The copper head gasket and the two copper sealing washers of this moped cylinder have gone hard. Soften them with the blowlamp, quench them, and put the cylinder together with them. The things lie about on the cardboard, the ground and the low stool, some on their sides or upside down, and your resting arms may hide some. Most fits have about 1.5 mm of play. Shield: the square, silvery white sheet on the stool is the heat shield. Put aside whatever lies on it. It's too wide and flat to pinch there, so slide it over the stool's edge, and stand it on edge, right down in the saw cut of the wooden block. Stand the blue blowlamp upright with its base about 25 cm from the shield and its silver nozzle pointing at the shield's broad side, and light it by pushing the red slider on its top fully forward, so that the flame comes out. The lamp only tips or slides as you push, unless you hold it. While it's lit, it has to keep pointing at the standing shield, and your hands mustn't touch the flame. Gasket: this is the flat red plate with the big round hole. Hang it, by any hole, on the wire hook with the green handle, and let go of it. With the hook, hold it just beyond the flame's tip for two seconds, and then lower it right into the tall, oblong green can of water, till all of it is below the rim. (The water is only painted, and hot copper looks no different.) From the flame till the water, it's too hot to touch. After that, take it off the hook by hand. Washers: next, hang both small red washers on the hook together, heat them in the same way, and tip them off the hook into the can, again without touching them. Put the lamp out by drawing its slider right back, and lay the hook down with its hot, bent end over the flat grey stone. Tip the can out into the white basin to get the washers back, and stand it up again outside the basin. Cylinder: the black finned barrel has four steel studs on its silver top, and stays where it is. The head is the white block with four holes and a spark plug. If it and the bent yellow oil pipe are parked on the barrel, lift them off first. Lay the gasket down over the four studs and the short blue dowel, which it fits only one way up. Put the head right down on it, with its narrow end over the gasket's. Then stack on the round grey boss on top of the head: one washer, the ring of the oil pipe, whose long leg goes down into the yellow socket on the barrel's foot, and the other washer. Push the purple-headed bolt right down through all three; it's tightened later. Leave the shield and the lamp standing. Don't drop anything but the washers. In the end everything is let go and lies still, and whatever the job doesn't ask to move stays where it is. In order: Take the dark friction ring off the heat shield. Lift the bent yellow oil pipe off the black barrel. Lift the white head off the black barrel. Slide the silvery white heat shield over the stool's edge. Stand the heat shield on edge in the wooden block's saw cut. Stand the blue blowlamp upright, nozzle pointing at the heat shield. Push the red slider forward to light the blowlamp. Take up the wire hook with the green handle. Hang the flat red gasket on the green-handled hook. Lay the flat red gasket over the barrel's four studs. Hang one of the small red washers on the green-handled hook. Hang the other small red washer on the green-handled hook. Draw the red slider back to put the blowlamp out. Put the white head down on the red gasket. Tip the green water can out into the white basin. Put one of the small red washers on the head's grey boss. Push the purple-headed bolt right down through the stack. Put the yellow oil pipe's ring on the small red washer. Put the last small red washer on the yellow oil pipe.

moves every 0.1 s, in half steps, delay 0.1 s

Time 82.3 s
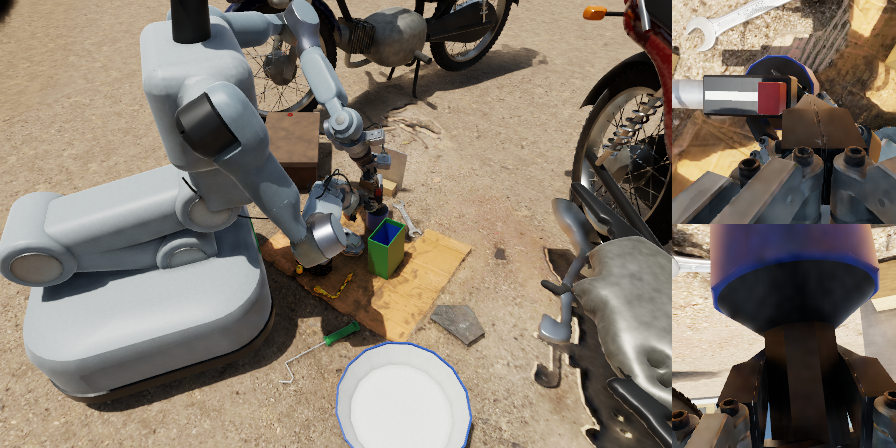C546 R544750525567554551441496581033e491672404 L538725508538591519495522403000e472611567

L503526505
L503522501
L501518497
L499518498
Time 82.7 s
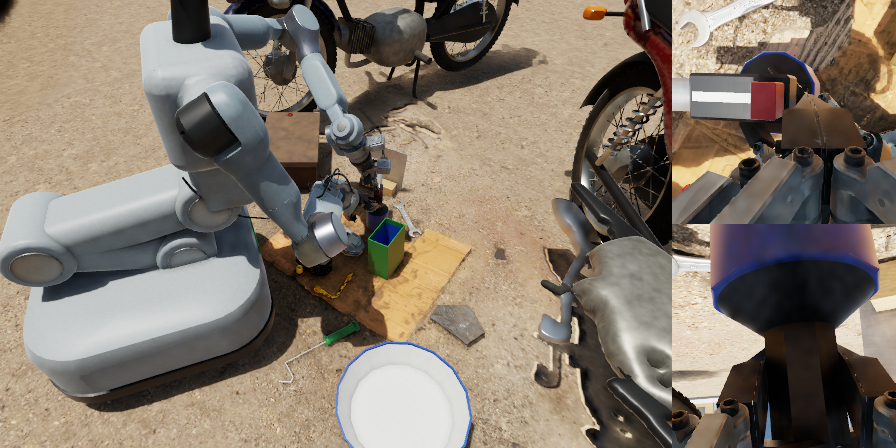C546 R544750525567554551441496581033e491672404 L539730509537591519495522403000e472614566

L501518497
L502518499
L499518498
L500512500
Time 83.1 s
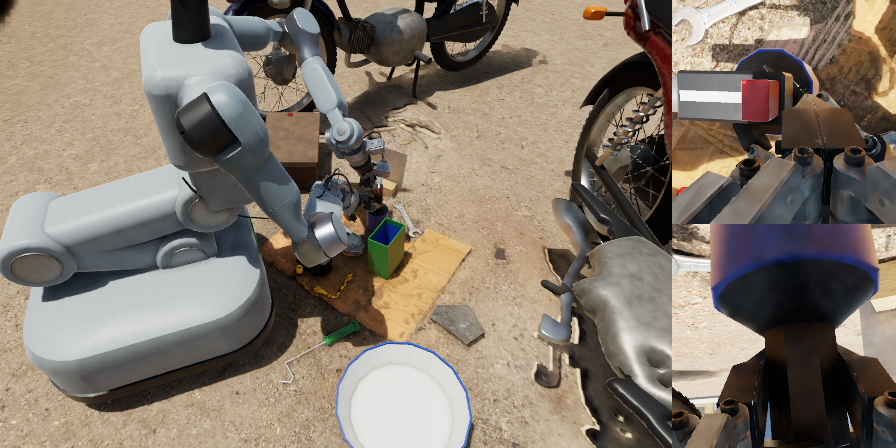C546 R544750525567554551441496581033e491672404 L539733509537591519496522403000e472615565

L501506497
L502502496
L499502496
L501502497
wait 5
L501500504
L502498511
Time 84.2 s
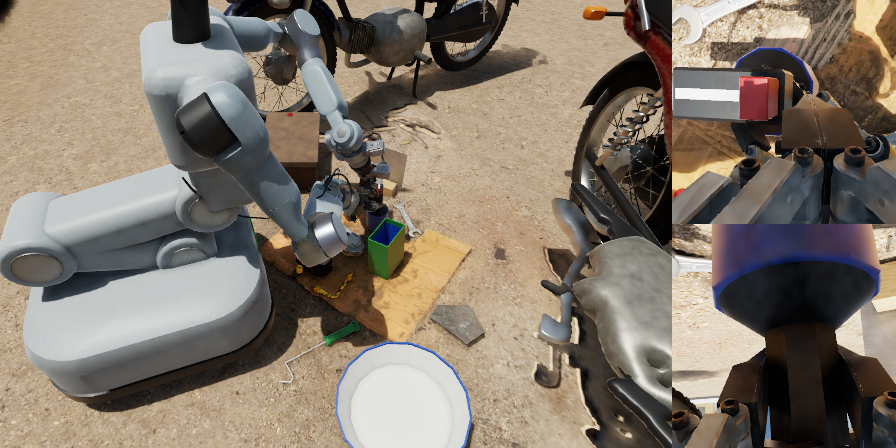C546 R544751525567554551441496581033e491672404 L539734509538591518495522402000e472616565

L502498513
L503498515
L502498518
L502498518
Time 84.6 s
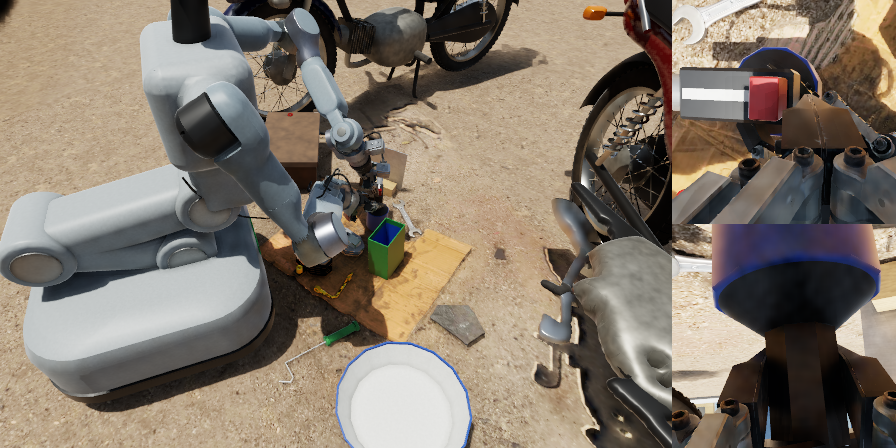C546 R544751525567554551441496581033e491672404 L539734511537591518495521402000e471615566

L504496517
L504496517
L504496517
L503498519
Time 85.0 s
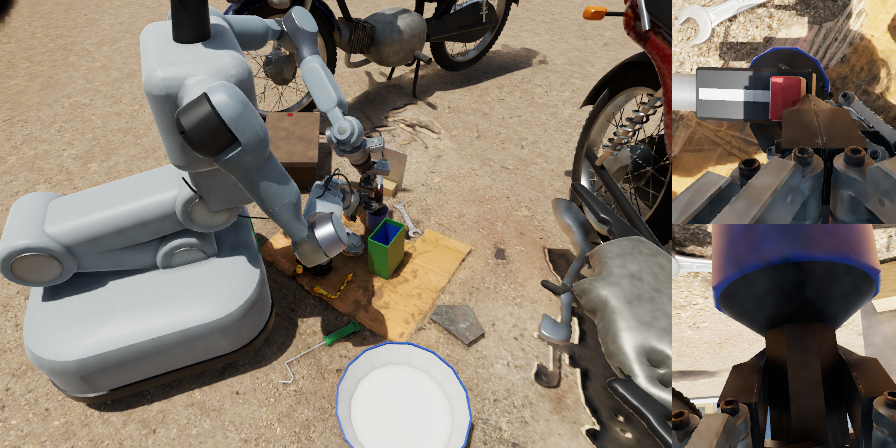C546 R544751525567554551441496581033e491672404 L539733513537591518495521402000e470614568

L503498522
L503496522
L503496522
L504496524
